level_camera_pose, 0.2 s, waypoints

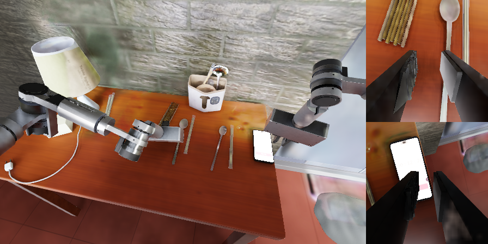R 338 521 372, 16 94 31, 89 0 -46, 19. L -69 576 431, 13 85 51, 99 -7 -12, 30. Base. Head 6 48. Camera 621, -2 74 67, 100 2 0
R585630343516594531589500454019 L483644358513585551599493488030 B500500500 E500500

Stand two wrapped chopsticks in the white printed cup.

R585630343516594531589500454018 L448642373512587547599489494030 E499500
